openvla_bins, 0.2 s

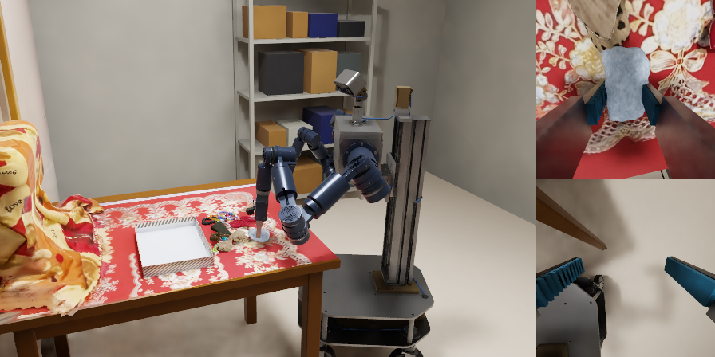R 79 32 2618, -33 88 35, 9 -34 94, 92. L -36 201 1832, -10 93 35, 1 -35 94, 34. Base. Head 28 41. Camera 846, 0 -94 -34

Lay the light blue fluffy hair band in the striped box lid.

128 128 128 128 128 128 254 127 103 118 128 129 128 88 128 128 128 128 128
